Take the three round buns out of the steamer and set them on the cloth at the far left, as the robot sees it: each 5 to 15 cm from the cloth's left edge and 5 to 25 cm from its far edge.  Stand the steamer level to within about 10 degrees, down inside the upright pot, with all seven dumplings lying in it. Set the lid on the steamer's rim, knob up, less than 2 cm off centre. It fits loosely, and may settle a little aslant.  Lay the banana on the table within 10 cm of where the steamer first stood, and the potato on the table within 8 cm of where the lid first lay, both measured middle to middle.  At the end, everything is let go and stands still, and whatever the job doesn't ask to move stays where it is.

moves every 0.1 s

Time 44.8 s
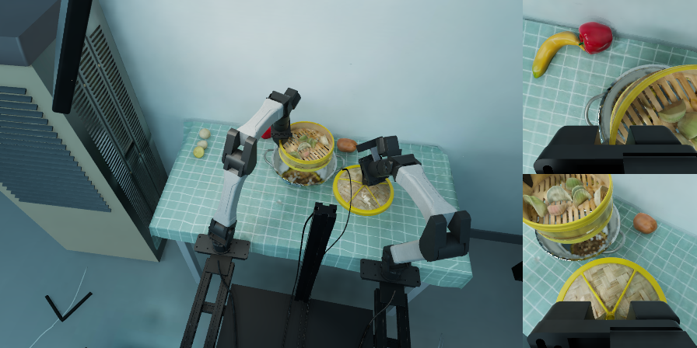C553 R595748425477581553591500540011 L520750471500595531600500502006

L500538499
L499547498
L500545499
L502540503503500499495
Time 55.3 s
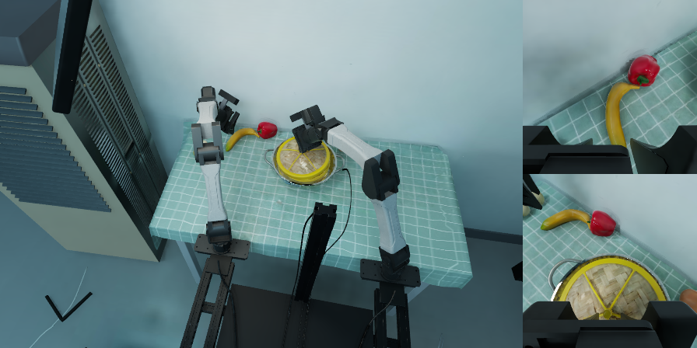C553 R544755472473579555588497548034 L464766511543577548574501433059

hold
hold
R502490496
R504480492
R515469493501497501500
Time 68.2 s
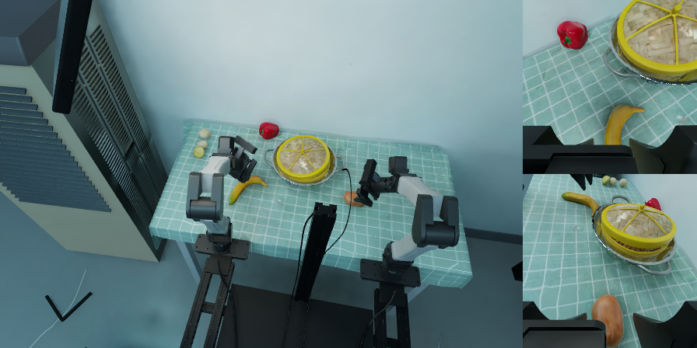C553 R594766428433562541538481590074 L483768451543574551574503433056

R501462476493500501500 L495457477494500500500
R501469474492500501500 L494464473493500500500
R502473475493500501500 L495468473493501500500
R502480479494500501500 L495475476494501500500
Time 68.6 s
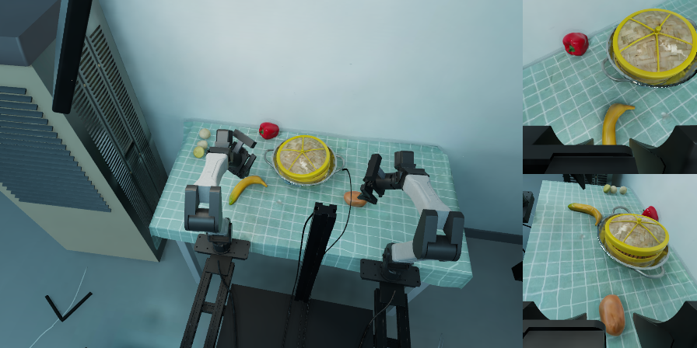C553 R594756424434563541539483590074 L483758447543575551574503433056

R502484483495499501500 L495479480495501500500
R501490489496499501500 L496486485496501500500
R500493494498498501500 L497489490497501500500
R499494496 L497491494
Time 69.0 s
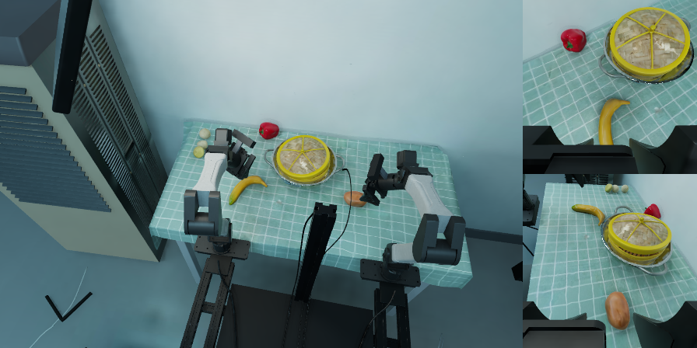C553 R594754420434564538540487591074 L482756443543577548575500433056

R500494498 L497490496
R500493500 L498489498
R500493500 L498489499
R499493501 L498490500
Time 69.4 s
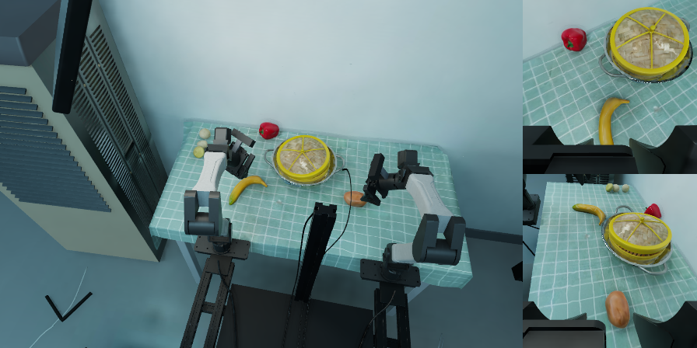C553 R595753419434565538539486591074 L482754443542577547575500434056

R498496500 L500495499
R497498499 L501499497
R497500499 L502500497
L502500499
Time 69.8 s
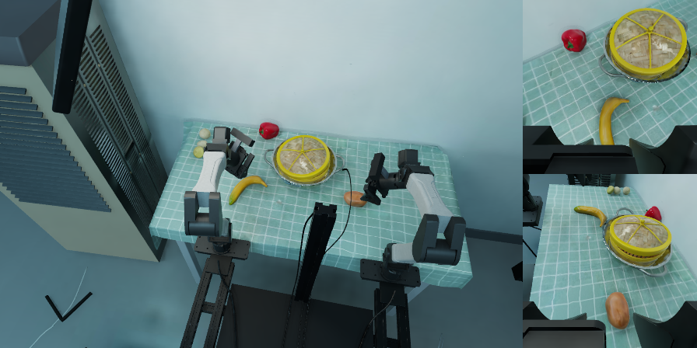C553 R595752419433564538538486591074 L481753442543577547574500433056

hold
hold
hold
hold
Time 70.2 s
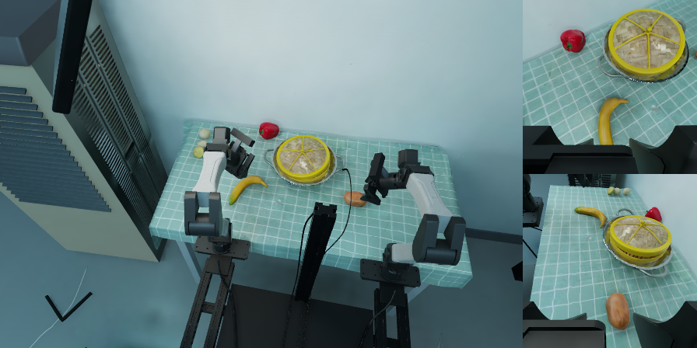C553 R594752419433564538538486591074 L482753442543577547574499433056

hold
hold
hold
hold
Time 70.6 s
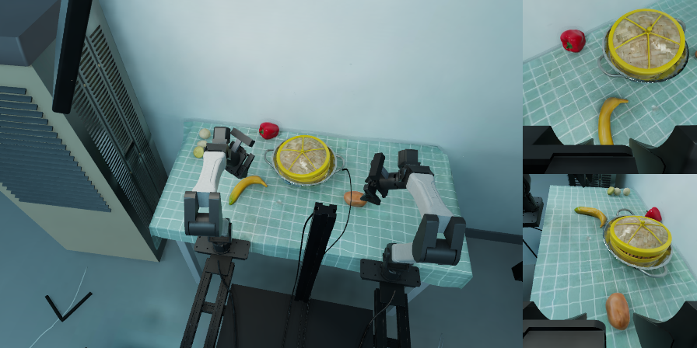C553 R594752419433564538538486591074 L482753442543577547574499433056

hold
hold
hold
hold
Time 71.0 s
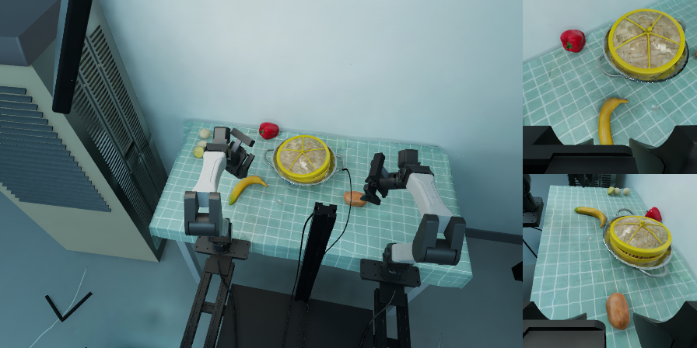C553 R594752419433564538538486591074 L482753442543577547574499433056

hold
hold
hold
hold
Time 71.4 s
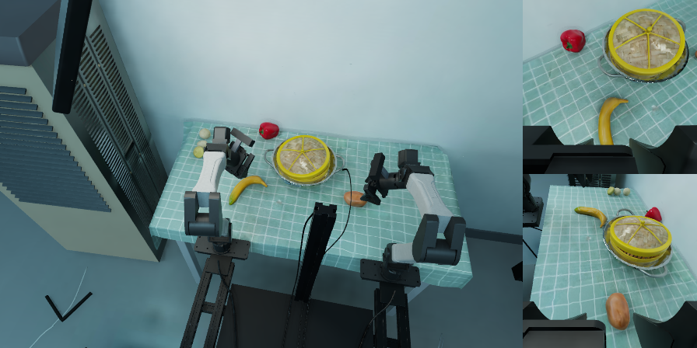C553 R594752419433564538538486591074 L482753442543577547574499433056

done
